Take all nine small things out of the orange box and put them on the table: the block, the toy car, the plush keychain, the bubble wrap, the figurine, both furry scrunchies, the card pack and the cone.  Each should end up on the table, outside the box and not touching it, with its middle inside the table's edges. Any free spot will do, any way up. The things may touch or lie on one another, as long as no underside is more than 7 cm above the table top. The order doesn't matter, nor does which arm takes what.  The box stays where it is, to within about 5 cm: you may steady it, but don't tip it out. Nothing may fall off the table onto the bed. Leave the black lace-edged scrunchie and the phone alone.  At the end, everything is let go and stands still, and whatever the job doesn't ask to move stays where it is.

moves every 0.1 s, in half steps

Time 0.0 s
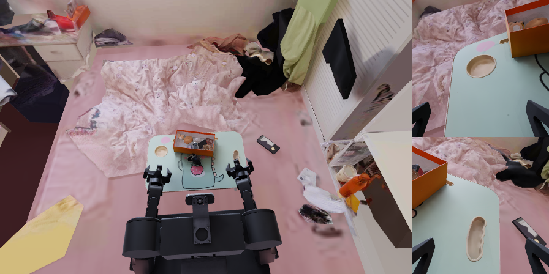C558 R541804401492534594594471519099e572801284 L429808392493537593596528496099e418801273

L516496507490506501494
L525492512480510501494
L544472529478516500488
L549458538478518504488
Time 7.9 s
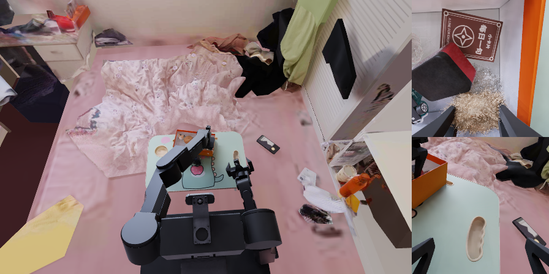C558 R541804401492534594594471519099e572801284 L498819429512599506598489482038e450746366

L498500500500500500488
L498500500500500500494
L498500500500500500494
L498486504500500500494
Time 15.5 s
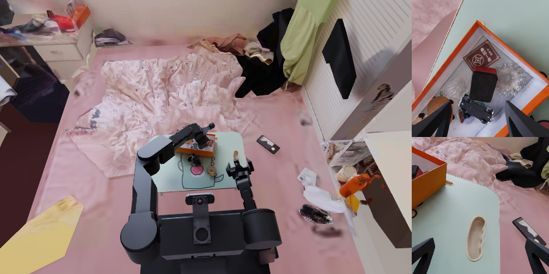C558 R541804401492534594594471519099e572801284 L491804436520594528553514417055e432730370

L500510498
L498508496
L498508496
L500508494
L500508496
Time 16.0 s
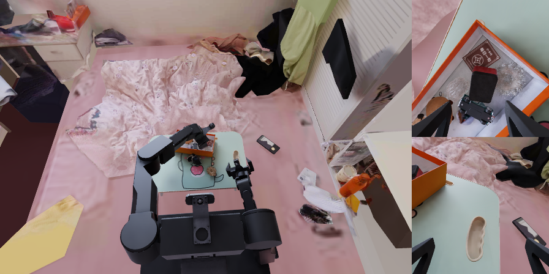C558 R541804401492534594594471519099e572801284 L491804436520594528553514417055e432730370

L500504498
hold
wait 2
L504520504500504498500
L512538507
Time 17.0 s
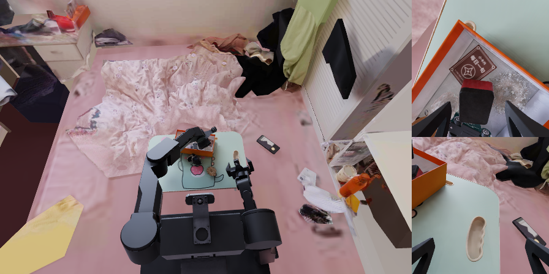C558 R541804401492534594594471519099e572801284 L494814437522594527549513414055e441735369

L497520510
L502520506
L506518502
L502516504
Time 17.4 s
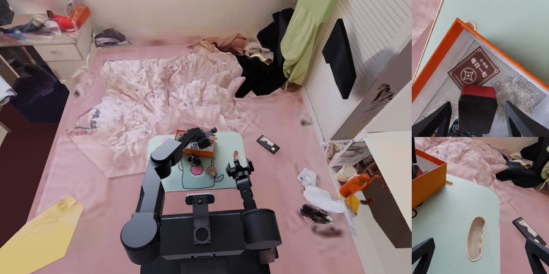C558 R541804401492534594594471519099e572801284 L495817438522594527549513414055e446736369

L498514506
L498514504
L502514504
L502512504
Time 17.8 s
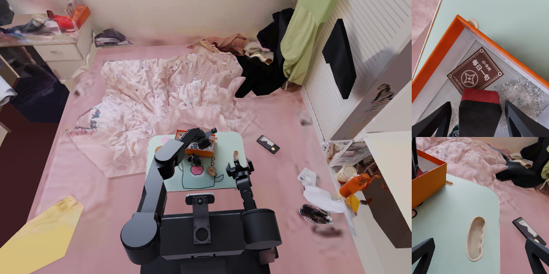C558 R541804401492534594594471519099e572801284 L495820439522594527549513414055e450737369

L502512502
L498508502
L498504502
hold
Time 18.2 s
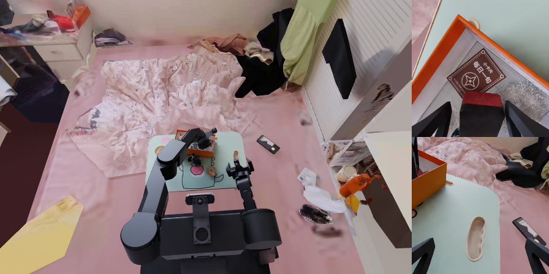C558 R541804401492534594594471519099e572801284 L495821440522594527550513414055e452737369

hold
L500502498
L502502498
L502502498
L502502498
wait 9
L500500498500500498494
L500500500500500498494
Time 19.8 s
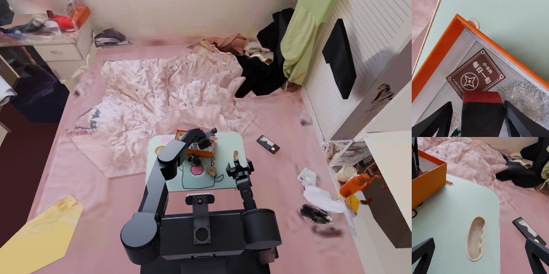C558 R541804401492534594594471519099e572801284 L495821440522594527550513414051e452737369

L498500500500500500488
L496500502500498500488
L498500500500500500488
L496498502500500500488
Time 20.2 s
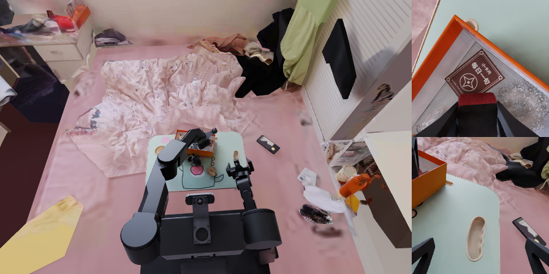C558 R541804401492534594594471519099e572801284 L495821440522594527550513414034e452738368

L500498500500500500488
L500498502500500500488
L500498500500500500494
L498498502500498500494
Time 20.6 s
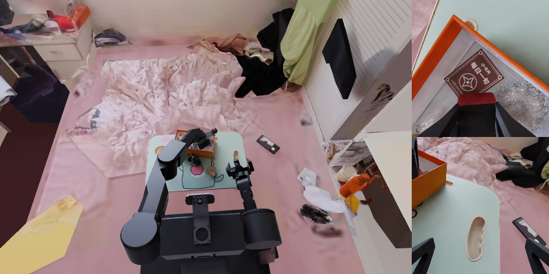C558 R541804401492534594594471519099e572801284 L495821439522594527550513414032e452738368

L500498500500500500494
L498500500500500500504
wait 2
L496498502
L496500502
hold
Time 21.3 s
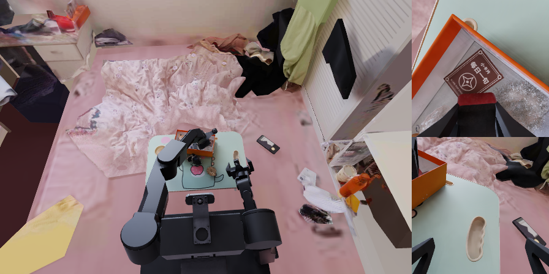C558 R541804401492534594594471519099e572801284 L495821439522594527550513414032e451737369

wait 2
L498484502
L500468502
L502438500
L508408507
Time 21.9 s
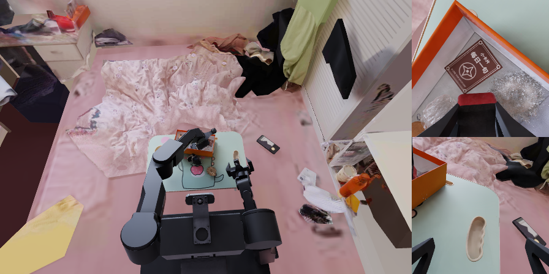C558 R541804401492534594594471519099e572801284 L493817438519595525551512415032e446736369

L512384507504506496500
L512380501502506496500
L494414475498506502500
L471446460496504506500e422488492
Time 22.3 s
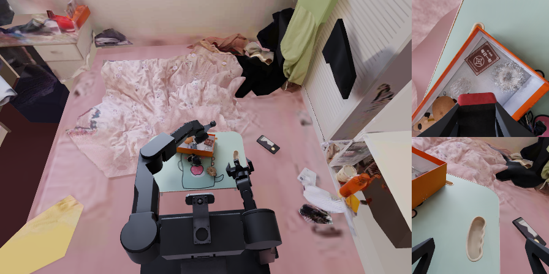C558 R541804401492534594594471519099e572801284 L490800436517596524550512415032e434727370

L465470451492504505500e427500489
L465486453492504505500
L468508444489504507500
L464516439487504509500
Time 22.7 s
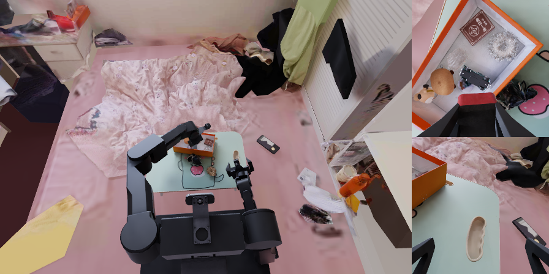C558 R541804401492534594594471519099e572801284 L481797428511598518550510414032e422727368

L475518456490504505500
L473520458491502507500
L466520449489502509500
L452524438487504511500
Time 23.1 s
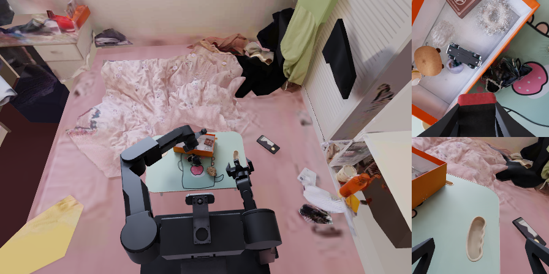C558 R541804401492534594594471519099e572801284 L473799420505599512549508413032e415728366

L465522457489502507500
L471522458489502507500
L467524452489502509500
L456530439487504511500
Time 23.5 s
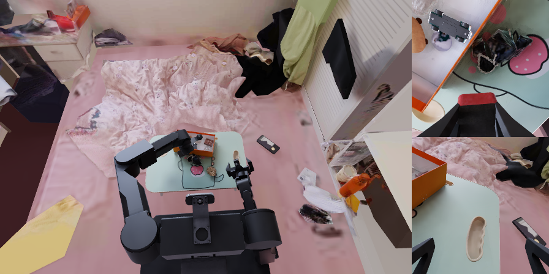C558 R541804401492534594594471519099e572801284 L466803412498600506548506413032e409728363

L465526457491502507500e478488492
L478538466494502504500e494494498
L478548470493504510500
L480544476495502508500
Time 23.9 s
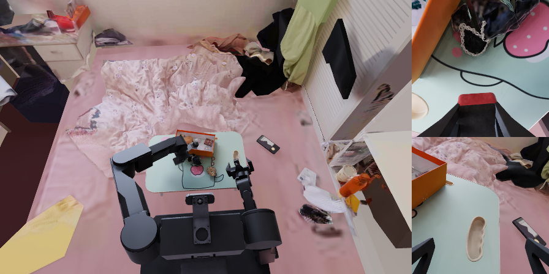C558 R541804401492534594594471519099e572801284 L460811406494600500548503412031e406729362

L483552485
L489558485
L493552491
L496540500
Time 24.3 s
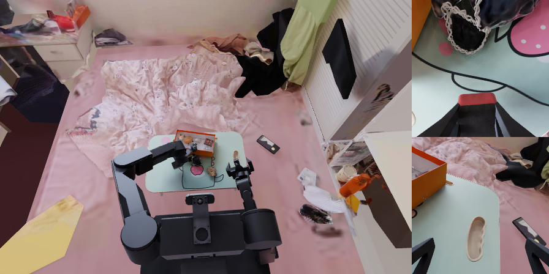C558 R541804401492534594594471519099e572801284 L457819404493600499548503412031e407733361

L502532500
L508522499
L512520497e519502509
L510518499e519502509
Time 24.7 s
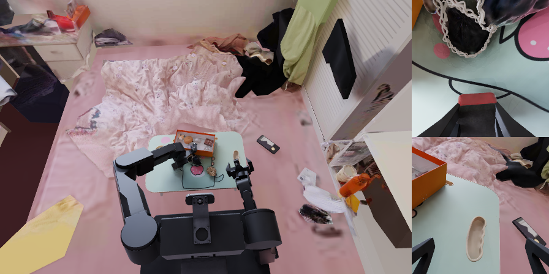C558 R541804401492534594594471519099e572801284 L457824403493600499548503412031e408735361

L508516501
L510514505
L510516503
L510518499
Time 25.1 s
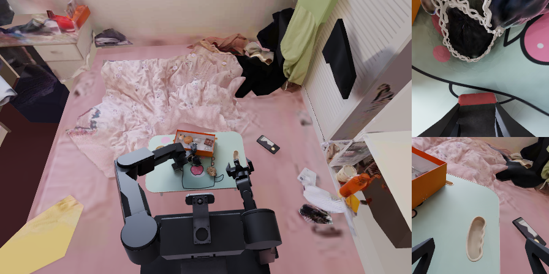C558 R541804401492534594594471519099e572801284 L457825404493600500549503413031e409735362

L508516497
L510510497
L510508497
L510508497
L510506497
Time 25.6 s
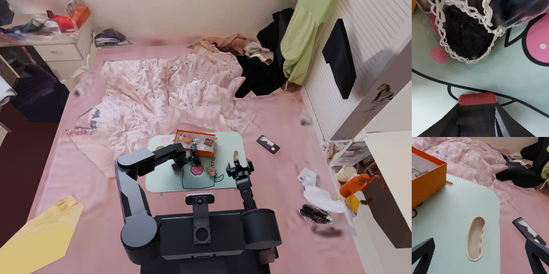C558 R541804401492534594594471519099e572801284 L457826404493600499549503413031e409736362

L510506497
L508506497
L504506496
L502504498
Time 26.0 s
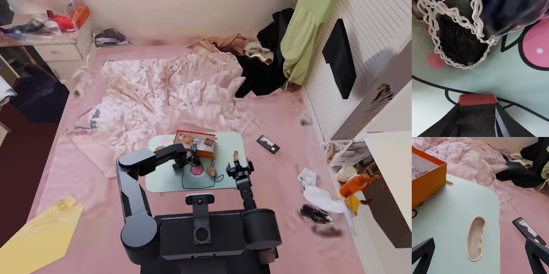C558 R541804401492534594594471519099e572801284 L458827404493600499548503412031e410736362

hold
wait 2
L502502498498500500518
L500502498498500500518
L500500498498500500513
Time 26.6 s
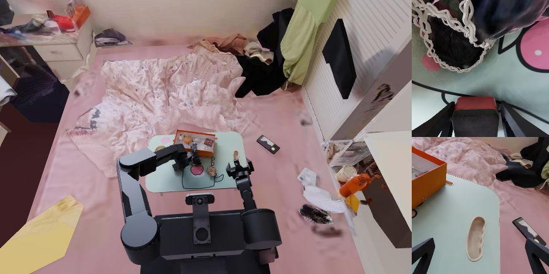C558 R541804401492534594594471519099e572801284 L458828403493600499548502412047e411737362

L498496502
L498494506
L498494506
L500494506
L500478504
L500464504
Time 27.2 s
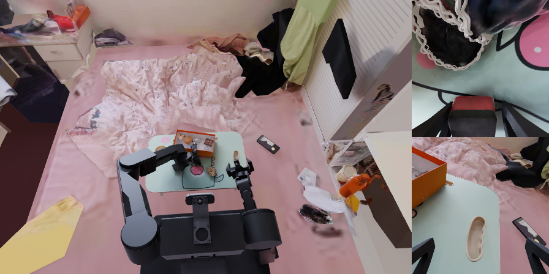C558 R541804401492534594594471519099e572801284 L458827402492600497548501412048e411736362

L503436508504498498500
L505410514506494496500
L514406529508480495500
L525416540511470493500
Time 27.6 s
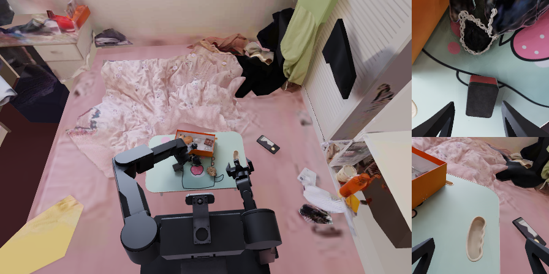C558 R541804401492534594594471519099e572801284 L459816405492600498555503417048e408731362

L535440541511468493500
L539456539509468493500
L547468540509468491500
L543474545511464493500e539490517
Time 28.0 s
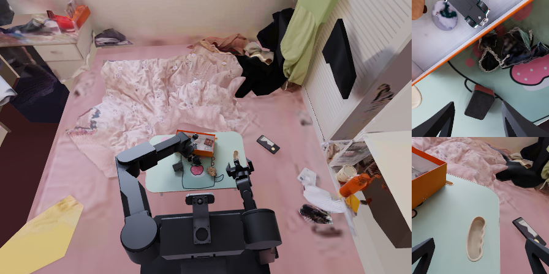C558 R541804401492534594594471519099e572801284 L465808412496600502574504433048e411729364

L535480545509462493500e539490517
L531478546510466497500
L533478546510464495500
L535478545509464493500
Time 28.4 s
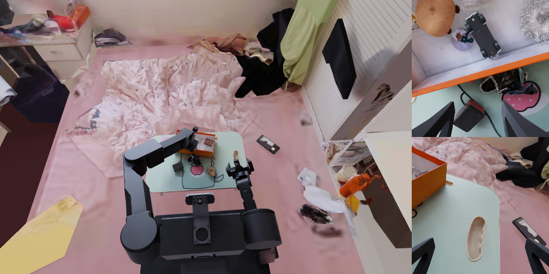C558 R541804401492534594594471519099e572801284 L471805420499600508591504459048e419729367

L535482543509464493500
L535484543508464495500
L524490526504478496500
L522498522504482496500
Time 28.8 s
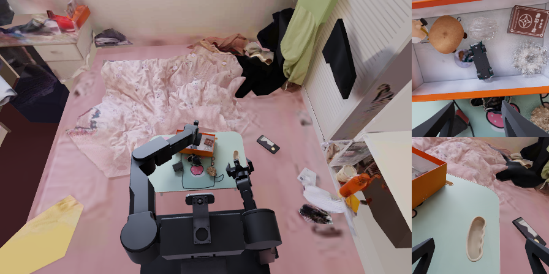C558 R541804401492534594594471519099e572801284 L477802427499599513598504478048e427730369

L514504523504478494500
L518508523502478494500
L519510513500484496500
L512514507500490498500
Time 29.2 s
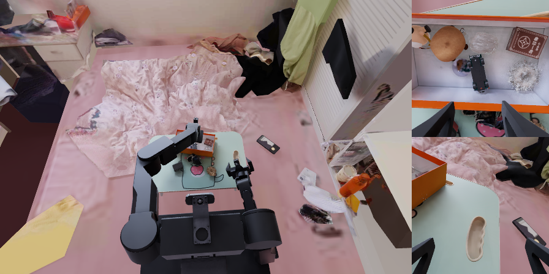C558 R541804401492534594594471519099e572801284 L479802432499599516600502491048e432731369

L506516504
L502520502500496498500
L506520502
L510520501498496498500
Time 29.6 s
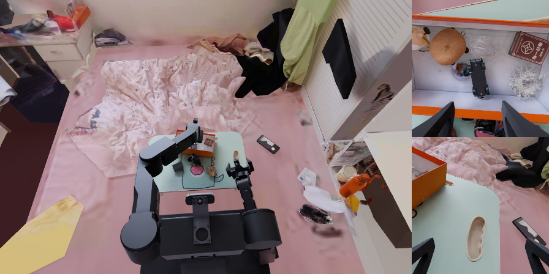C558 R541804401492534594594471519099e572801284 L479804433499599516600502493048e434732369

L510516503
L508510501
L502506498
L502504498
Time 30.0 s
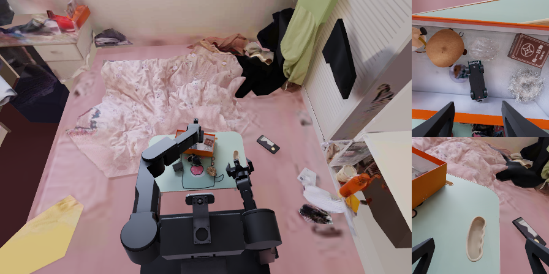C558 R541804401492534594594471519099e572801284 L480806433499599516600502494048e436733369

L502504496
L502504496
L502504496
L502504496
L500502498
hold
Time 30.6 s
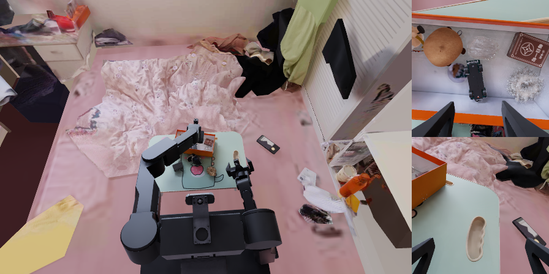C558 R541804401492534594594471519099e572801284 L480806433499599515600501494048e436734369

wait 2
L498520502498498500494
L496542504496498502494
L492558501494496504500
L494554500494496504500
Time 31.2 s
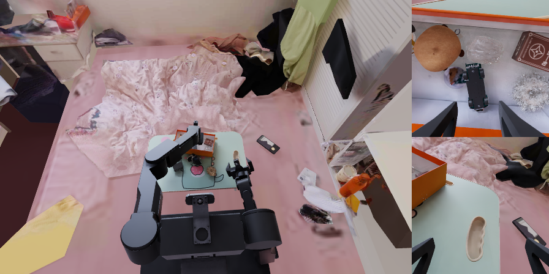C558 R541804401492534594594471519099e572801284 L480814433500599513600501495042e439737369

L496532502496496504500
L496524506
L498522506
L500522500
